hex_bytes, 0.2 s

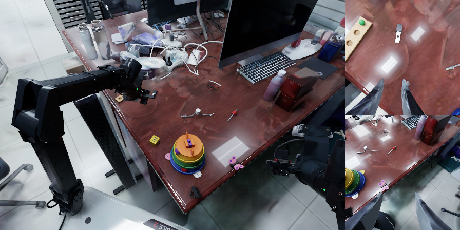R 314 445 240, 9 65 76, 99 0 -12, 57. L -135 566 577, 18 87 46, 96 -5 -28, 34. Camera 654, 0 75 66, 100 0 0

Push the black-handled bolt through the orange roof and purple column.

80080080080080080059F9527C29908298808AE9EB
